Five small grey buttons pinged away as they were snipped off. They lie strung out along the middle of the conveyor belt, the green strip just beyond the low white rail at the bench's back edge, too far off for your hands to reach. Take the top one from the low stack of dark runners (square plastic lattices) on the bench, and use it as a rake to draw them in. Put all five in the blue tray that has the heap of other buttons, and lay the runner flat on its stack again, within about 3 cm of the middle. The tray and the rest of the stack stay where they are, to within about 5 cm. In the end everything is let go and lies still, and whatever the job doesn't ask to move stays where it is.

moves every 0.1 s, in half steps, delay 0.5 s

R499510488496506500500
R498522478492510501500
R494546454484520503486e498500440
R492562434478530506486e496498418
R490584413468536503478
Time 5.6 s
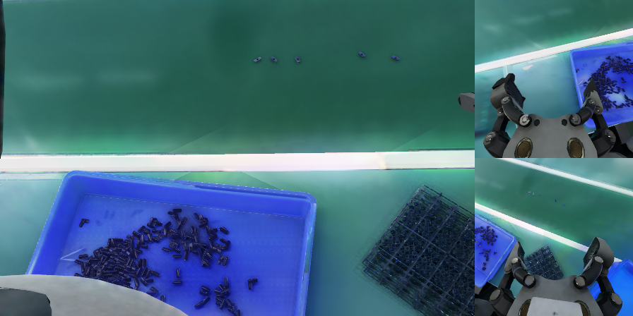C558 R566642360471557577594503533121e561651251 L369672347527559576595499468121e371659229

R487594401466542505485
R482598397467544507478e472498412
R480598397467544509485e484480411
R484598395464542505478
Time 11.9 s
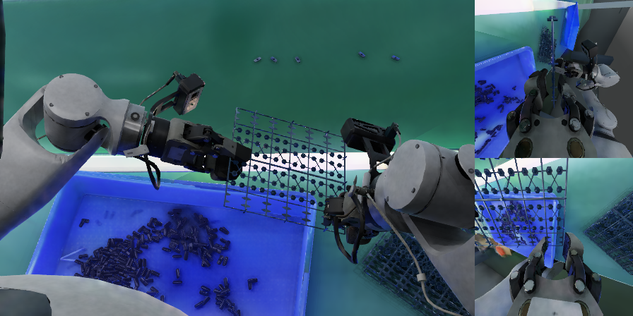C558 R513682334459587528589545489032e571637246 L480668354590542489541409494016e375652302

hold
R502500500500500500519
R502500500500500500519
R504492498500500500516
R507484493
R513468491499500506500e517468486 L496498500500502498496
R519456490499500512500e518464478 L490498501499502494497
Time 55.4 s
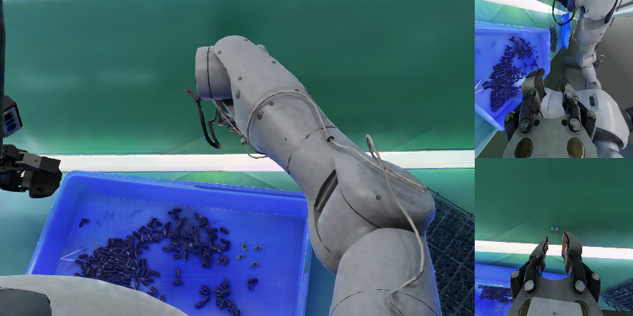C558 R480707396497596527600503498027e519635311 L410663351595531497531405499027e329629281

R499530506
R498522500
R500516496
R500508498498500500473
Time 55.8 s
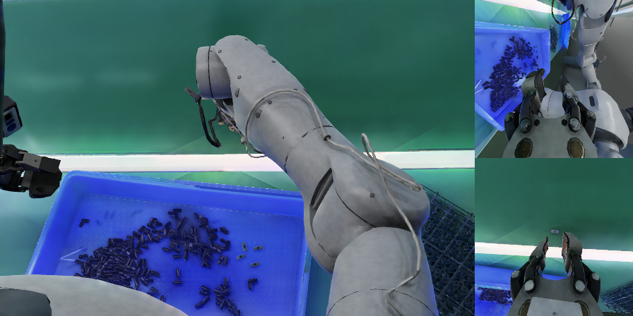C558 R480708397497596527600503499027e517634311 L410663351595531497531405499027e329629281

R500506498498500500473
R498496498500500500485
R498490498500500500486
R504472500500500500486
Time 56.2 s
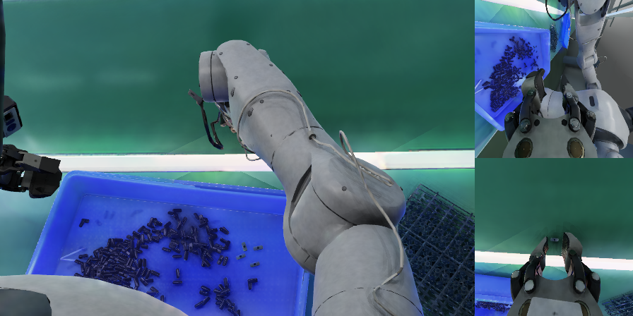C558 R480713399497596527600503498027e512634312 L410663351595531497531405499027e329629281

R508456499500502498486
R506466503
R504488504
R506502499
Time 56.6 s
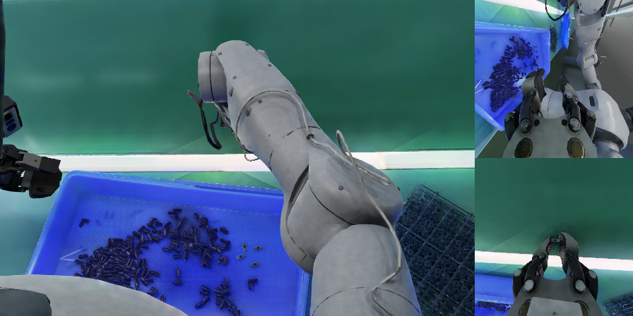C558 R478712399497596527600504499014e512634312 L410663351595531497531405499027e329629281

R506504499
R506504499
R506502499
hold
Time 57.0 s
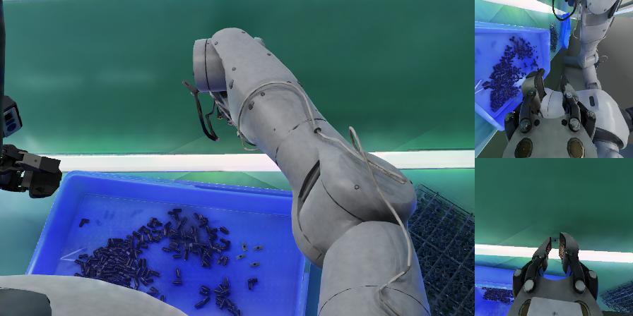C558 R478706399497596527600504498014e515633313 L410663351595531497531405499027e329629281

hold
hold
hold
R498490478502494502490
R496480456506488501490
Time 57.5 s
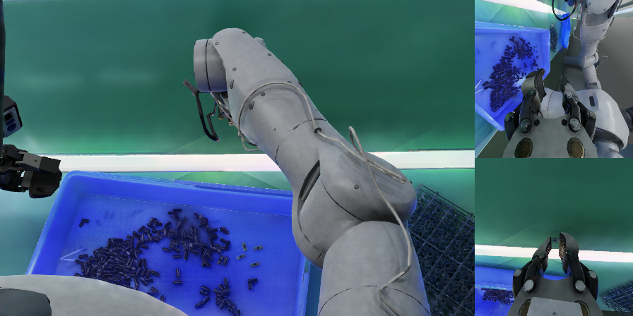C558 R479707399498596527600503498014e515633313 L410663351595531497531405499027e329629281

R499468420512480501490
R498456392514472503490
R497450376516470503490
R500450373516472503490
R496466368510476501490
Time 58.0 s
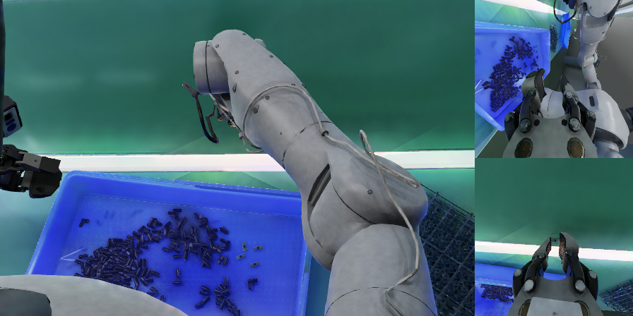C558 R478704395496596529600504502014e523635309 L410663351595531497531405499027e329629281

R498480366508484499490
R493498364504492500490
R493510362
R493536382e521530440
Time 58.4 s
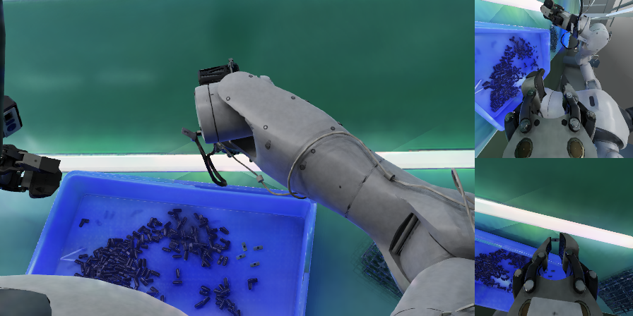C558 R477694371487591538597504522014e544638298 L410663351595531497531405499027e329629281

R493556404e508542437
R495580428
R497588448
R501568468496500500514
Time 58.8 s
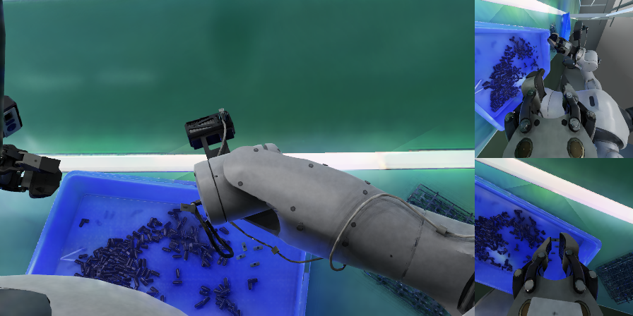C558 R476692345485590542596503528014e556640286 L410663351595531497531405499027e329629281

R500542478496500500514e488534459
R500494502498502500512e488524475
R497464510
R499420534
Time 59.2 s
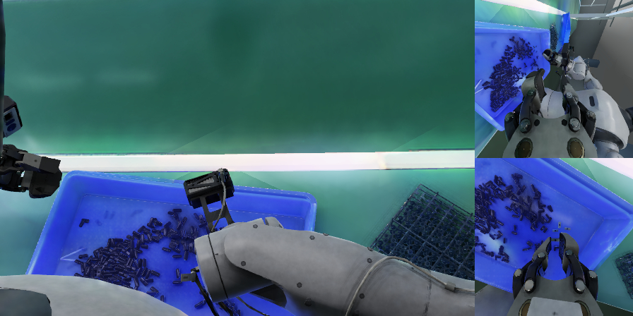C558 R475705331485590542596503529014e557646276 L410663351595531497531405499027e329629281

R506398546
R533400553
R557416553e532464501
R577434549e539462484
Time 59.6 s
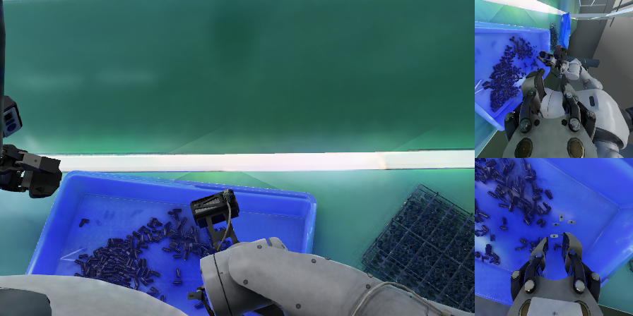C558 R476708329486591539596503529027e557649272 L410663351595531497531405499027e329629281

R581440547
R568454538
R551466529
R523484514
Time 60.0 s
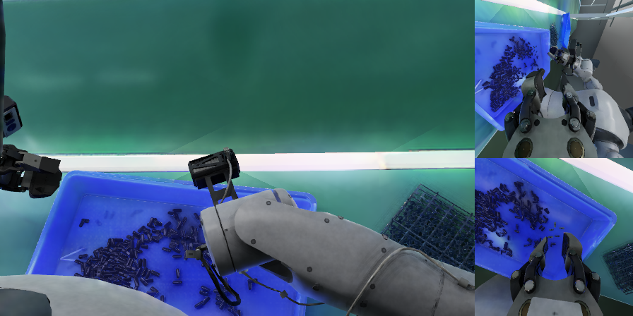C558 R479691336484591539595504530027e559644277 L410663351595531497531405499027e329629281

R509494507e508484501
Re506488503
R504498502
hold
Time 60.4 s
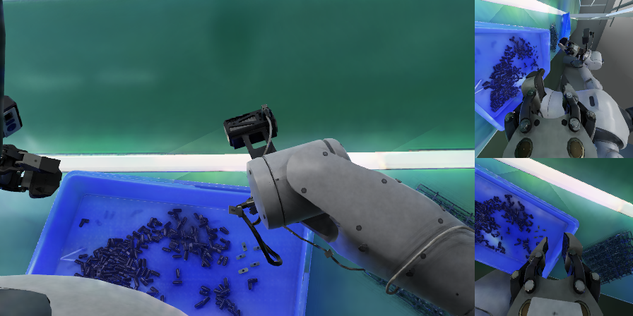C558 R494680344484591539596504529027e566637274 L410663351595531497531405499027e329629281

hold
hold
hold
hold
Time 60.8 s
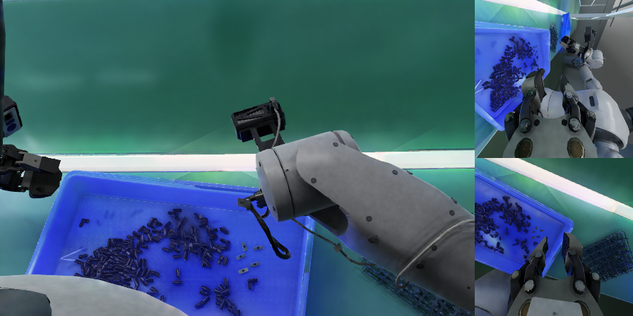C558 R495679345485590540596504529027e567635274 L410663351595531497531405499027e329629281

hold
hold
hold
hold
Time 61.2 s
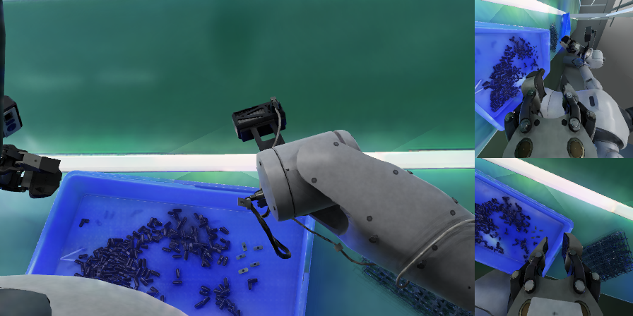C558 R495679345485590540596504529027e567635274 L410663351595531497531405499027e329629281

hold
hold
hold
hold
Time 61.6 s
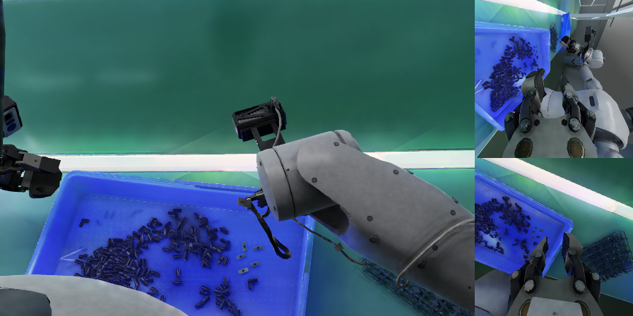C558 R495679345485590540596504529027e567635274 L410663351595531497531405499027e329629281

hold
hold
hold
hold
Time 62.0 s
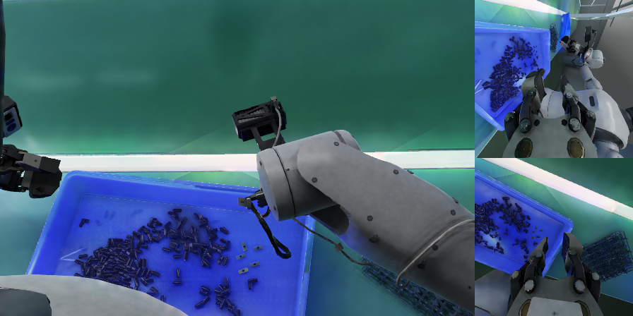C558 R495679345485590540596504528027e567634274 L410663351595531497531405499027e329629281

done
